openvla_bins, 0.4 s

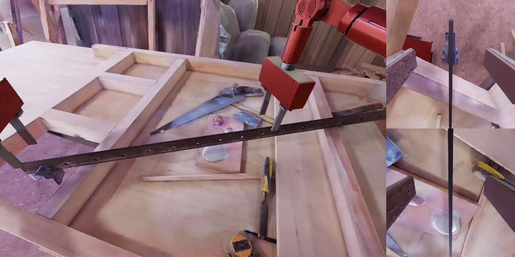R 241 -31 584, 0 74 67, 20 66 -73, 72. L -441 61 479, -1 73 68, -21 -67 72, 72. Base. Camera 532, 0 -73 -68

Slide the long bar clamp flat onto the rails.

done
